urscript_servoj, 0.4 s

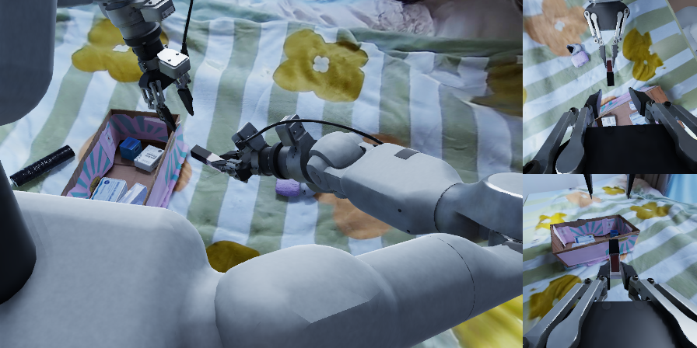R joints 4 40 -68 86 63 -2 -21, 553 -38 174, 37 75 -55, 90 -45 0, 20. L joints -42 -79 107 -52 -63 -9 69, 580 37 255, -16 -32 -93, -90 43 0, 49. Camera -184 -224 1006, 65 9 -75, 14 -99 1
servoj([0.0683, 0.6930, -1.1784, 1.4986, 1.0958, -0.0402, -0.3650]) # right
rq_move(203) # right
servoj([-0.7407, -1.3796, 1.8761, -0.9027, -1.0913, -0.1538, 1.2049]) # left
rq_move(131) # left

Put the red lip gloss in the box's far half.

servoj([0.0546, 0.6991, -1.1447, 1.5122, 1.0872, -0.0668, -0.3601]) # right
rq_move(238) # right
servoj([-0.7187, -1.3714, 1.8140, -0.8869, -1.0405, -0.1339, 1.2257]) # left
rq_move(130) # left
